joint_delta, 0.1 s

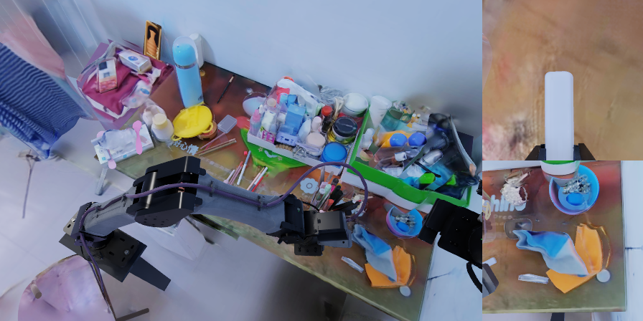R joints -14 74 91 -79 -7 -11, 275 -358 314, 47 1 -88, -2 -100 -2, 90. L joints -64 139 106 -32 -11 5, 269 -178 18, 34 -29 -89, -88 -42 -20, 12. Camera -17 -110 800, 44 24 -87, 47 -88 0

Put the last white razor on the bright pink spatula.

L508418531380528490488
